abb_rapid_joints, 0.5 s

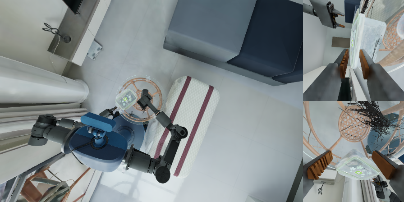R joints 32 82 -70 -93 -72 -42, 394 -103 127, -5 25 -97, -98 -21 0, 67. L joints 47 52 -94 -73 -58 138, 214 129 75, 80 -59 -12, -17 -4 -98, 18. Camera 359 -211 1168, 3 1 -100, 32 -95 0
T_ROB_R: MoveAbsJ [31.7,81.5,-69.6,-92.8,-71.9,-42.2], vmax, fine, tool0;
T_ROB_R: g_MoveTo 67.5;
T_ROB_L: MoveAbsJ [46.9,52.4,-94.5,-72.5,-57.7,137.6], vmax, fine, tool0;
T_ROB_L: g_MoveTo 17.7;

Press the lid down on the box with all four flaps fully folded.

T_ROB_R: g_MoveTo 67.8;
T_ROB_L: MoveAbsJ [42.5,44.3,-93.0,-59.0,-53.6,102.0], vmax, fine, tool0;
T_ROB_L: g_MoveTo 34.0;
